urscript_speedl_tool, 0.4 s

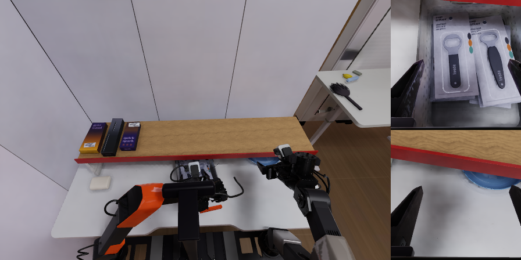R 290 635 365, -16 57 81, 98 -1 20, 92. L -17 726 354, -13 57 81, 99 1 16, 92. Camera 840, -1 77 64, 100 1 0

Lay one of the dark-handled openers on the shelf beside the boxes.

speedl(in_tool([0.000, 0.000, 0.000, 0.00, 0.00, 0.00]), a=5) # right
rq_move(0) # right
speedl(in_tool([-0.020, 0.028, 0.002, 0.03, -0.02, -0.02]), a=5) # left
rq_move(0) # left
